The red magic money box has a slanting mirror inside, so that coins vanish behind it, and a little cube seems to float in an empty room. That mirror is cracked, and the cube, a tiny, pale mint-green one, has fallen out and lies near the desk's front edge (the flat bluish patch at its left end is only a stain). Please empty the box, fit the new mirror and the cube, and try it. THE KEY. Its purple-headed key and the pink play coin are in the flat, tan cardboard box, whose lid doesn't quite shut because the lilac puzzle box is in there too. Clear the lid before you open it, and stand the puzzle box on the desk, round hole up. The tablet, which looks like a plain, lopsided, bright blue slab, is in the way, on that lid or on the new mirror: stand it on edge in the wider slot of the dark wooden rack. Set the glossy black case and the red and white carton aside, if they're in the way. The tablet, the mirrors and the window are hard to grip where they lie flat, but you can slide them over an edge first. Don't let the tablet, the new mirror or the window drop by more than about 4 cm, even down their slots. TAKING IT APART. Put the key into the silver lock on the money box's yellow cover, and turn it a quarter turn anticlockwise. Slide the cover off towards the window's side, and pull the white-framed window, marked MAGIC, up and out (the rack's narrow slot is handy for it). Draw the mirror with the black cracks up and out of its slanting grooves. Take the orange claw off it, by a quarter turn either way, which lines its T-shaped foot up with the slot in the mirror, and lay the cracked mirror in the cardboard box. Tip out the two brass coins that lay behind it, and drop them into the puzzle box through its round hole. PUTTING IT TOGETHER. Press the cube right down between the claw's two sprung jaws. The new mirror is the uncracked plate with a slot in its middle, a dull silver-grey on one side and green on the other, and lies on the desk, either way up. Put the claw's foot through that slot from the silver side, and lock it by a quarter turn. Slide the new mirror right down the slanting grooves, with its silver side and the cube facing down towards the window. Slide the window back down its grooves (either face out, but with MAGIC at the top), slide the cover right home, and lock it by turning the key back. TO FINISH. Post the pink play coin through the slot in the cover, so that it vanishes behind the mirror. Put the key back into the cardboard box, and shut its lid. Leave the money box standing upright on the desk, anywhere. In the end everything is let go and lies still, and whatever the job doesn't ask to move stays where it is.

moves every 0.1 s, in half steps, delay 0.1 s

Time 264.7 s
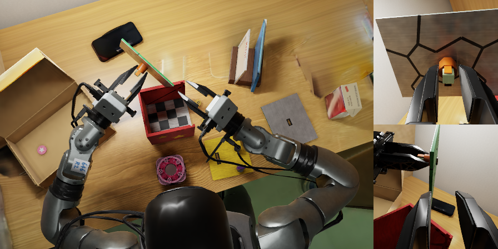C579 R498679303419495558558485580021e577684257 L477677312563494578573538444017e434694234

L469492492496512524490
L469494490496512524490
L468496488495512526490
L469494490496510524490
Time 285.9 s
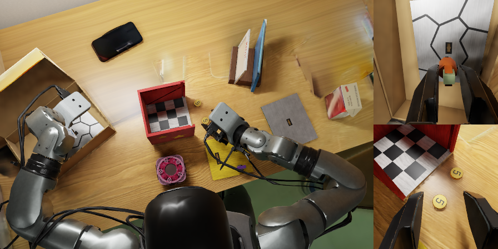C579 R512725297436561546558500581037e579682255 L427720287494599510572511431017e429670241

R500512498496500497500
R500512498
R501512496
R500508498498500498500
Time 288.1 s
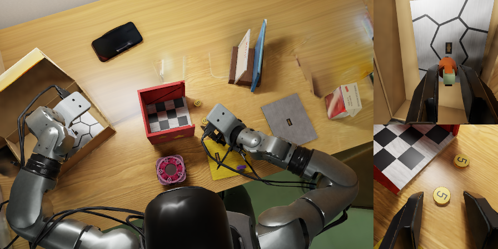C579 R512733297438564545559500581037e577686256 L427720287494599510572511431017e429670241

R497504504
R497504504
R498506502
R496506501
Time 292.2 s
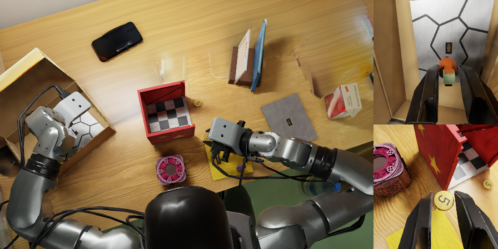C579 R510712282426564519526501597019e583670255 L427720287494599510572511431017e429670241

R485494483502484500490
R480496478502480500490
R478498476502478500490
R483498481502484500490
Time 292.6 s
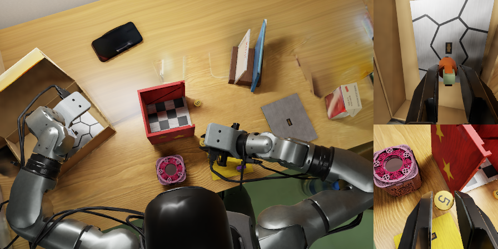C579 R507712278424564511515500599019e582671256 L427720287494599510572511431017e429670241

R483500483502484500490
R481502482500484500490
R477502482502482500490
R477502482500482500490
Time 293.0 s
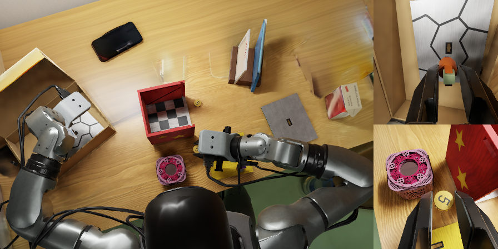C579 R503712274423563502503500600019e580673259 L427720287494599510572511431017e429670241

R479502482502482500490
R478504484502484500490
R478506486502484498490
R476506486500482498490
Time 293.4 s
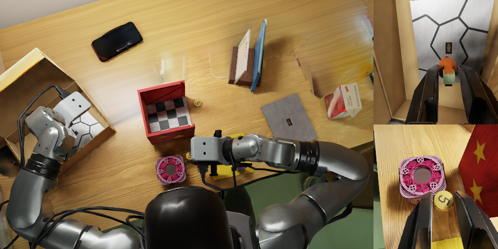C579 R499712270423563495493500600019e577675262 L427720287494599510572511431017e429670241

R476506486500484498490
R476508486500484500490
R485504491502490500490
R487504496502490500490
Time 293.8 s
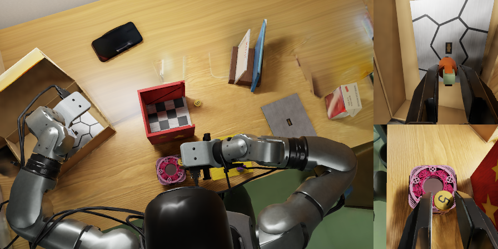C579 R495713267424563486483501598019e573678265 L427720287494599510572511431017e429670241

R483504493502490500490
R479504492502488500490
R481504493502488500490
R483504495502490500490
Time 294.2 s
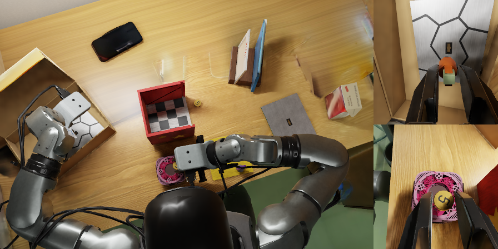C579 R492714264424563481476500597019e570680267 L427720287494599510572511431017e429670241

R485504495502490500490
R487502496502492500490
R486502498502492500490
R486500498502494500490
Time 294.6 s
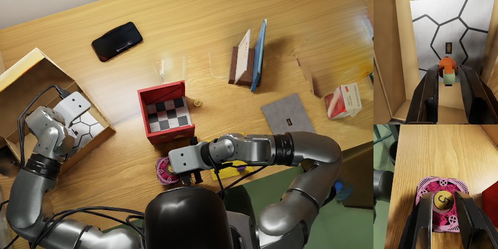C579 R489715262426563476470500595019e567681269 L427720287494599510572511431017e429670241

R492504501
R497508504
R497508504
R498506502
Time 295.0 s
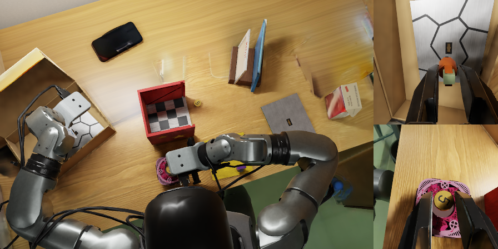C579 R488716262426563476469500595019e566681269 L427720287494599510572511431017e429670241

R496506501
R497506504
R497506504
R498506502
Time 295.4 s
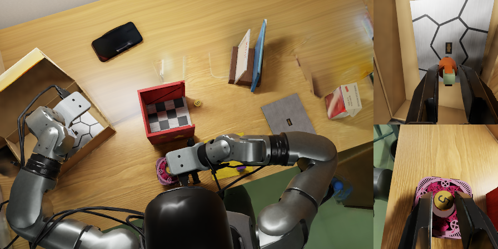C579 R488717262426563475468500595019e566682269 L427720287494599510572511431017e429670241

R498506502
R496506501
R496506501
R498506502
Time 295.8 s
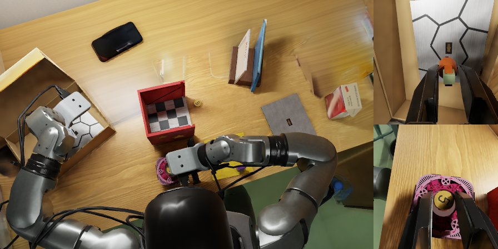C579 R488719262426563476469500595019e566683269 L427720287494599510572511431017e429670241

R498506502
R498502502
R498500502
R496498501
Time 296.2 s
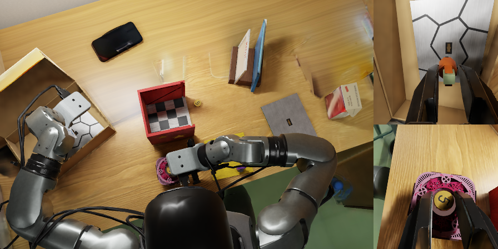C579 R488720262426563476469500595019e566683268 L427720287494599510572511431017e429670241

R498498502
R498498502
R498498502
R498498502
R498498502
R498498502
R498498502
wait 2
R498498502500498500520
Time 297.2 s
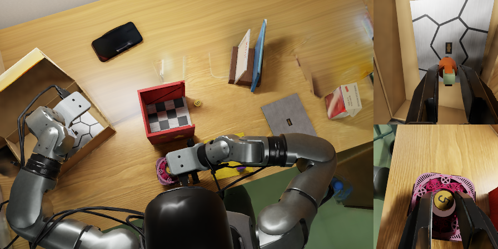C579 R488720262426563476468500595019e566684269 L427720287494599510572511431017e429670241

R498498500500498500520
R500498502500500500515
hold
hold
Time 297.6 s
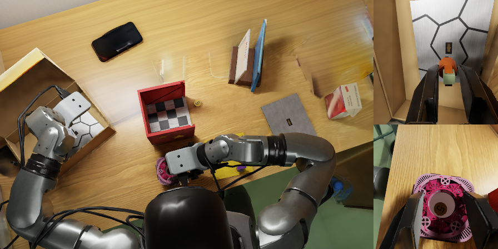C579 R488720262426563475468500595037e566683269 L427720287494599510572511431017e429670241

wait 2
R508476503
R515450505
R533426520500506502500
R547416535498514502500
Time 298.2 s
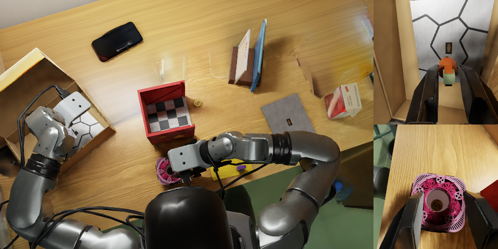C579 R491713265426563477470499595037e569678268 L427720287494599510572511431017e429670241

R556414553497522504500
R553414558499522504500
R538438547499518506500
R522460534499514506500
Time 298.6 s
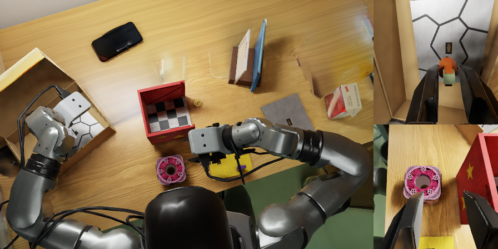C579 R501700275424564488483498598037e576668264 L427720287494599510572511431017e429670241

R515478527497510504500
R515484527498510502500
R517490529498512502500
R517492531500512502500
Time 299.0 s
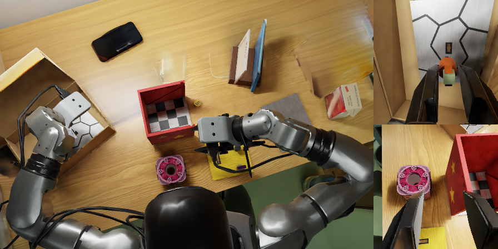C579 R504697279422563491488498599037e578665262 L427720287494599510572511431017e429670241

R518496534500512500500
R515498529500510500500
R515502531500512500500
R516506533500514500500
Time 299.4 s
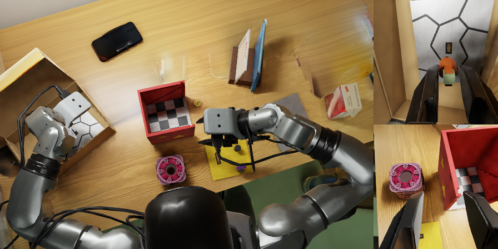C579 R506697283422562495493499600037e579665261 L427720287494599510572511431017e429670241

R518508536500514500500
R518508536500514500500
R516512533500514500500
R514518533500514498500
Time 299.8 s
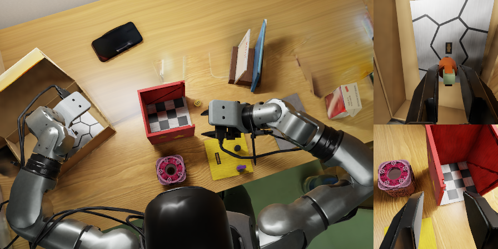C579 R508698287422562500499499600037e579665260 L427720287494599510572511431017e429670241

R512520533500512498500
R510516526500510500500
R508518524500512500500
R506522523500512500500
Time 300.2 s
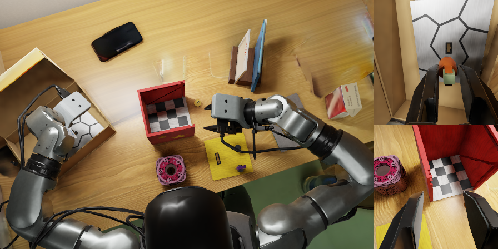C579 R510701292422563504505500600037e579667261 L427720287494599510572511431017e429670241

R503526527500512498500
R505528529500512498500
R507528528500512498500
R507528528500514498500
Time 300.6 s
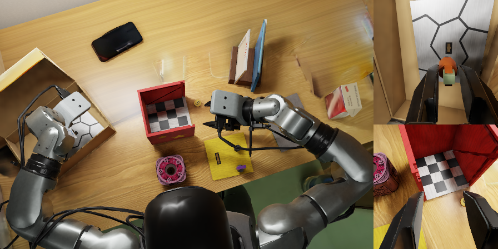C579 R510705295423563507510501600037e578669261 L427720287494599510572511431017e429670241

R505528527500514500500
R504518521500510500500
R504520521502510498500
R502524521502510498500
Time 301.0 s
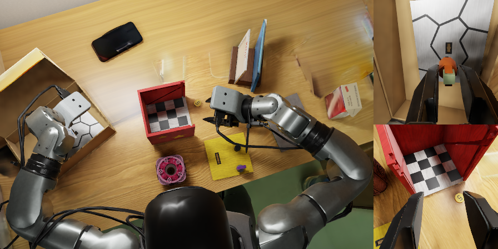C579 R510710298423563512516501599037e577672262 L427720287494599510572511431017e429670241

R500530520500510498500
R502530521500510498500
R502530523500512498500
R502530521500512500500
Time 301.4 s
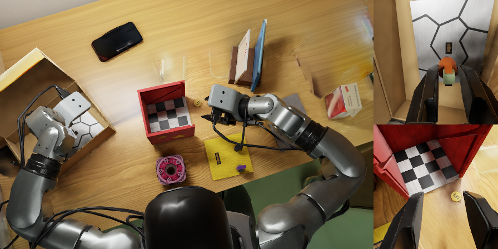C579 R509715301424564515521501598037e576675263 L427720287494599510572511431017e429670241

R500528520502510500500
R501522516502508498500
R501520516502508498500
R501520514500508498500
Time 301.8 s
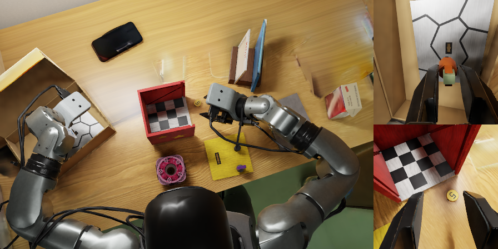C579 R509719303425564519525501597037e574678264 L427720287494599510572511431017e429670241

R501520514500508498500
R502518513500506498500
R502516511500506500500
R502516511
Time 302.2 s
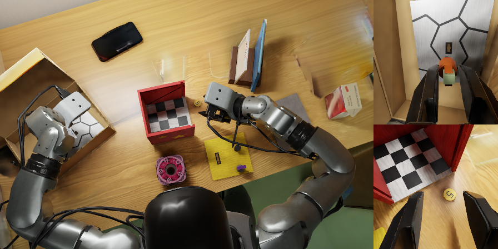C579 R509722305426564521529501596037e573680264 L427720287494599510572511431017e429670241

R500514510502506500500
R500512510
R501510508500504498500
R503510509
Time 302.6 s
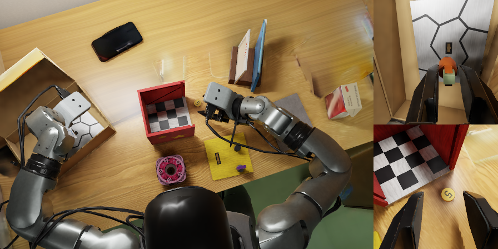C579 R508725306427564523531501595037e572682264 L427720287494599510572511431017e429670241

R503510507500504498500
R501506508
R499506508502504500500
R501508506
